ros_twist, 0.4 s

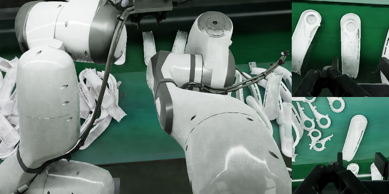R 357 -111 212, 23 -1 -97, 2 100 0, 59. L 655 35 133, -12 0 -99, -13 99 1, 74. Camera -96 11 939, 47 3 -88, 2 -100 -2

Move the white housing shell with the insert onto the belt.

right_twist: {linear: {x: 0.000, y: 0.000, z: 0.000}, angular: {x: 0.00, y: 0.00, z: 0.00}}
right_gripper: {position: 0.059}
left_twist: {linear: {x: 0.000, y: 0.000, z: 0.001}, angular: {x: 0.00, y: 0.00, z: 0.00}}
left_gripper: {position: 0.074}
